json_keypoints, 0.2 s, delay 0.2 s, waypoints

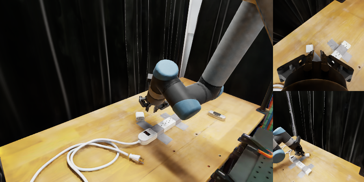R 581 5 85, 43 -30 -85, -70 -71 -11, 25. Camera 127 520 518, 66 -60 -45, -67 -75 3
{"arm": {"points": [528.9, 40.9, 187.3, 596.7, 20.9, 87.8, 565.2, -10.9, 82.9]}}

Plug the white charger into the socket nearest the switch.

{"arm": {"points": [535.3, 53.5, 178.5, 619.2, 43.7, 83.5, 562.3, -17.8, 76.7]}}
